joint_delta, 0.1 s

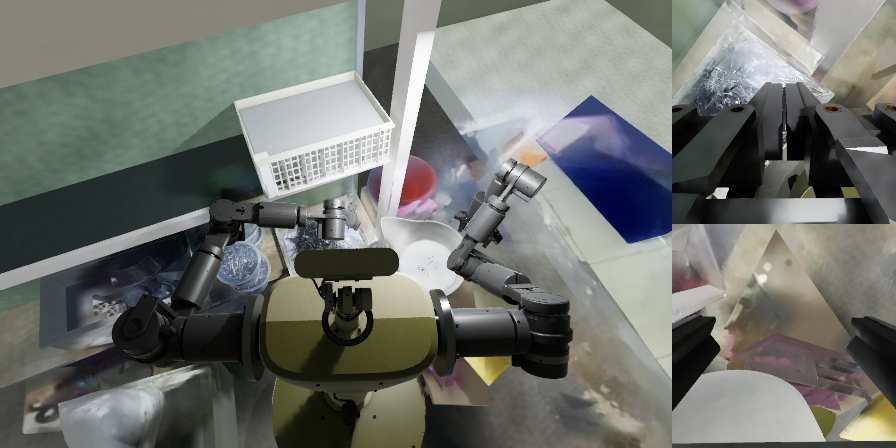R joints -55 95 119 -111 -35 138 -5, 394 -429 280, -6 -2 -100, -69 -73 6, 78. L joints 2 105 12 -74 -68 70 -63, 474 -25 258, 37 -14 -92, -51 -86 -7, 2. Camera -185 8 1387, 50 1 -86, -1 -100 -2

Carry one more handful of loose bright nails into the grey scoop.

L463522417589377507634498
